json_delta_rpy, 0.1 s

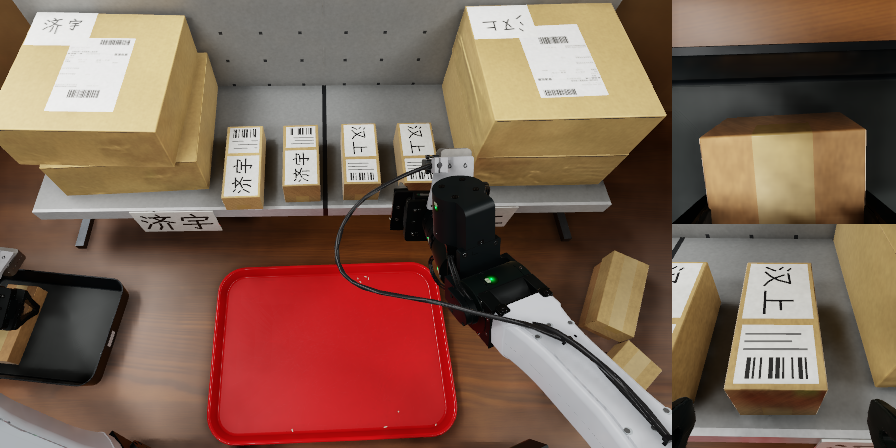R 402 -147 221, 87 3 -49, 3 -100 0, 85. L 266 565 26, 25 -3 -97, -10 -99 0, 57. Camera 51 0 784, 46 -1 -89, 1 -100 1

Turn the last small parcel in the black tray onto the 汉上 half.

{"right": {"position": {"x": -16.1, "y": 4.1, "z": 3.2}, "rotation": {"roll": 6.9, "pitch": -0.1, "yaw": 1.4}, "grip": 1.00}, "left": {"position": {"x": 0.2, "y": 0.8, "z": 13.6}, "rotation": {"roll": -0.4, "pitch": 0.3, "yaw": 0.0}, "grip": 0.17}}
